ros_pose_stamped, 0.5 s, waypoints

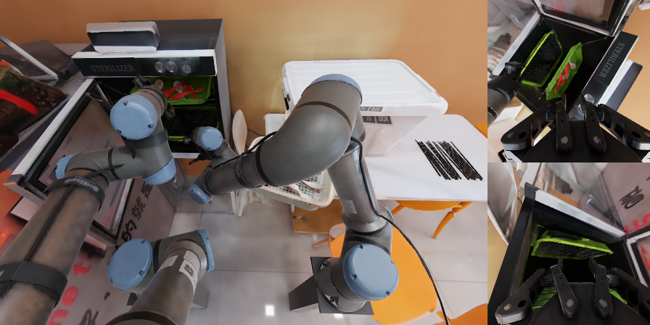R 558 252 147, 70 41 -59, -51 86 0, 57. L 446 293 424, 89 26 -37, 19 54 82, 31. Camera -113 -5 760, 64 4 -77, 3 -100 -2
right_pose: {position: {x: 0.5577, y: 0.2517, z: 0.1471}, orientation: {x: -0.235, y: 0.860, z: 0.117, w: 0.436}}
right_gripper: {position: 0.0574}
left_pose: {position: {x: 0.4464, y: 0.2931, z: 0.4236}, orientation: {x: 0.324, y: 0.763, z: 0.354, w: 0.432}}
left_gripper: {position: 0.0314}

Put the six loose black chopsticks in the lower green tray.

right_pose: {position: {x: 0.5050, y: 0.2220, z: 0.1465}, orientation: {x: -0.236, y: 0.867, z: 0.116, w: 0.423}}
right_gripper: {position: 0.0571}
left_pose: {position: {x: 0.4463, y: 0.2929, z: 0.4238}, orientation: {x: 0.324, y: 0.763, z: 0.355, w: 0.432}}
left_gripper: {position: 0.0315}
